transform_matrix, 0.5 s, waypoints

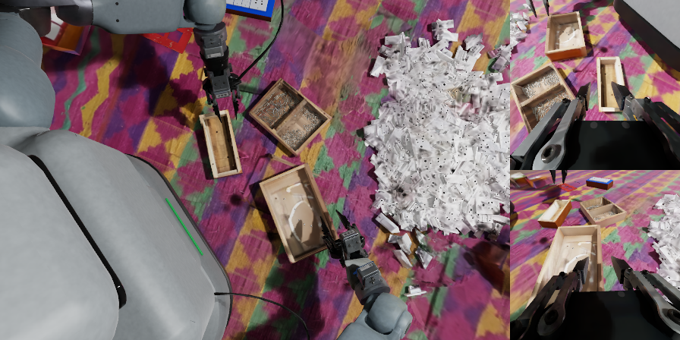R 354 -186 89, 15 76 -63, 98 -19 0, 44. L 274 179 120, -28 -67 -69, -93 38 1, 38. Camera 206 -47 1233, 4 6 -100, 83 -55 0
right matrix: 0.122 0.981 0.151 0.354 0.620 -0.194 0.760 -0.186 0.775 0.001 -0.632 0.089; gripper: 0.044
left matrix: -0.258 -0.925 -0.277 0.274 -0.642 0.379 -0.666 0.179 0.722 0.006 -0.692 0.120; gripper: 0.038

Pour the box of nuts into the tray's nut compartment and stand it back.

right matrix: 0.122 0.981 0.149 0.359 0.619 -0.193 0.761 -0.158 0.776 -0.001 -0.631 0.065
left matrix: -0.257 -0.926 -0.277 0.274 -0.643 0.378 -0.666 0.179 0.722 0.007 -0.692 0.120
